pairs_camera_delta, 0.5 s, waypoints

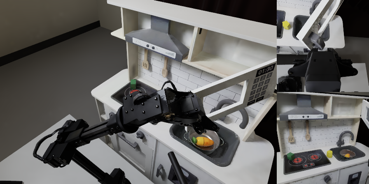R 127 68 367, 55 31 78, 74 25 -62, 23. Camera 592, 0 -74 -67

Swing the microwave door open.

position x=+10 y=+12 z=-7 rotation rx=+0.5 ry=+0.7 rz=+1.3 grip=-1
